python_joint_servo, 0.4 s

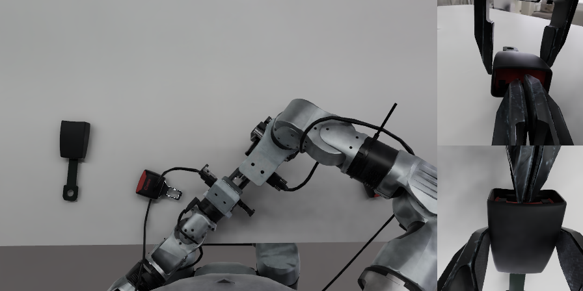R joints -65 -50 72 -4 -6 2 70, 248 -84 53, -8 16 -98, 64 77 7, 50. L joints 5 17 -45 -2 -3 -14 2, 219 -60 56, 73 -68 -6, -68 -73 4, 0. Camera 167 1 721, 13 1 -99, -1 -100 -1
right.servo_j([-1.135, -0.874, 1.261, -0.067, -0.104, 0.034, 1.219])
right.gripper.move(0.050)
left.servo_j([0.086, 0.299, -0.783, -0.038, -0.054, -0.248, 0.035])
left.gripper.move(0.000)

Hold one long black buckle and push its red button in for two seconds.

right.servo_j([-1.131, -0.868, 1.261, -0.079, -0.097, 0.033, 1.215])
right.gripper.move(0.009)
left.servo_j([0.132, 0.353, -0.779, -0.097, -0.068, -0.254, 0.024])
